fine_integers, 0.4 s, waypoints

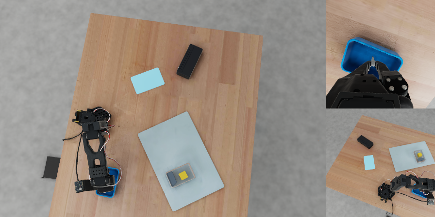R 62 -213 37, 2 -2 -100, 33 -94 3, 5. Camera 245 -215 1292, -3 22 -97, 99 13 0
6180,-21306,3739,30730,5217,176,501

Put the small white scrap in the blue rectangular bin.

5949,-21425,2221,30704,5150,181,0
